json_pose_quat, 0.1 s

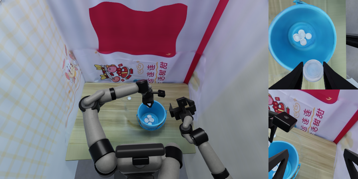R 281 -246 429, 93 6 -35, 17 -94 29, 89. L 345 -100 295, -23 -23 -95, -97 11 21, 31. Camera -106 23 1179, 54 -2 -84, -5 -100 -1
{"right": {"position": [0.281, -0.246, 0.429], "rotation": [0.070, 0.808, 0.155, 0.564], "gripper": 0.089}, "left": {"position": [0.345, -0.100, 0.295], "rotation": [0.165, 0.669, -0.725, 0.008], "gripper": 0.031}}

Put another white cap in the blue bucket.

{"left": {"position": [0.343, -0.101, 0.295], "rotation": [0.167, 0.670, -0.723, 0.006], "gripper": 0.020}}
